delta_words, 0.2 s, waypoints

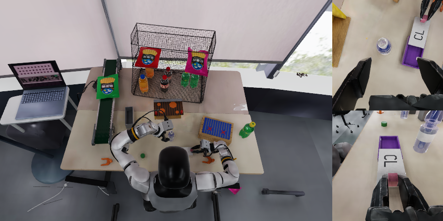R 178 1086 371, -91 42 -3, -4 -1 100, 14. L 21 981 429, 52 84 17, 30 1 -95, 68. Camera 1126, 2 86 51, 100 -2 0

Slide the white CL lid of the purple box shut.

R right 1 up 1 tipaway 0 close 14 L left 5 down 50 near 50 tipaway 2 cw 9 tipright 5 open 10
